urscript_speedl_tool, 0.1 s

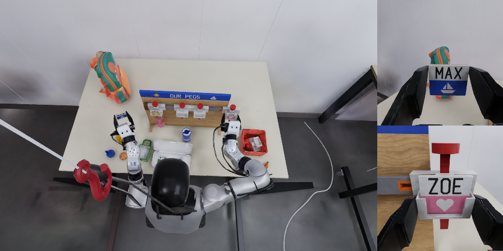R 210 856 492, 8 -1 100, 100 0 -8, 56. L -297 811 466, -37 -23 90, 92 0 38, 47. Camera 1069, 1 89 46, 100 -1 0

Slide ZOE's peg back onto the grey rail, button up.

speedl(in_tool([-0.005, -0.019, -0.009, 0.16, -0.01, 0.03]), a=5) # right
rq_move(207) # right
speedl(in_tool([0.000, 0.000, 0.000, 0.00, 0.00, 0.00]), a=5) # left
rq_move(248) # left
